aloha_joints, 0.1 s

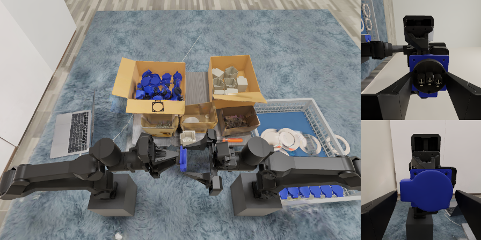R joints 83 39 25 17 -7 1, 17 -4 282, 0 100 5, 100 0 0, 75. L joints -80 29 23 12 8 -91, 23 30 285, 4 -100 8, 0 8 100, 38. Camera -197 15 822, 55 0 -84, 0 -100 0
[-1.403, 0.514, 0.397, 0.202, 0.135, -1.585, 0.45, 1.443, 0.684, 0.440, 0.294, -0.129, 0.010, 0.88]

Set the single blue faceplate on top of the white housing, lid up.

[-1.403, 0.514, 0.397, 0.202, 0.135, -1.585, 0.36, 1.447, 0.699, 0.439, 0.311, -0.119, 0.007, 0.88]
